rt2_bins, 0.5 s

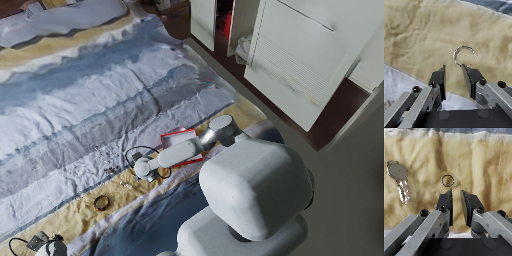R 521 104 47, 34 2 -94, 9 -100 1, 15. L 462 580 49, 48 21 -85, 41 -91 1, 23. Camera -45 176 1228, 47 -32 -82, -56 -83 0

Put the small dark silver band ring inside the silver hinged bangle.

0 128 138 121 128 125 132 215 128 128 128 128 128 128 199
